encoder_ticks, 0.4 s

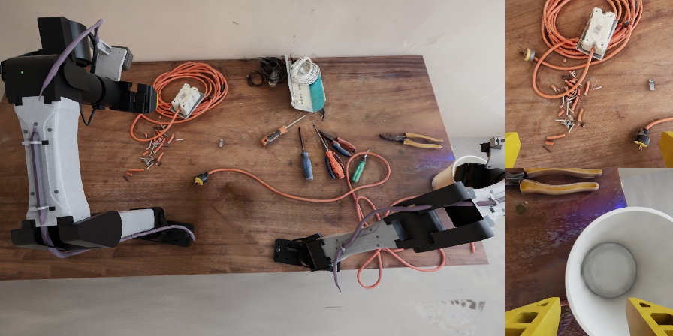R joints -63 121 113 -63 -22 -58, 274 -634 161, 48 -12 -87, -4 -99 11, 43. L joints 14 76 99 -84 7 12, 274 278 316, 49 0 -87, 1 -100 0, 94. Camera -46 -70 826, 35 5 -94, 16 -99 0
1331,3424,3338,1336,1802,1385,43,2205,2918,3172,1097,2126,2182,94

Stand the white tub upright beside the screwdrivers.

1356,3443,3259,1414,1809,1409,43,2205,2918,3172,1097,2126,2182,94
